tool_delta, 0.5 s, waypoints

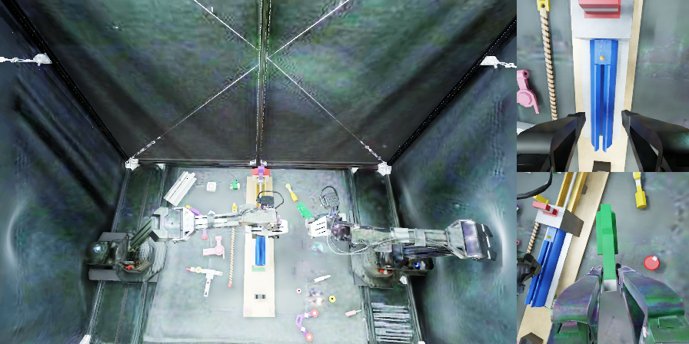R 218 1016 314, -45 77 46, 89 31 35, 11. L 39 1091 275, -9 100 2, 100 9 2, 40. Camera 1216, 2 89 45, 100 -2 0

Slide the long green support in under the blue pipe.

R371434492543464455489 L500500500500500500501
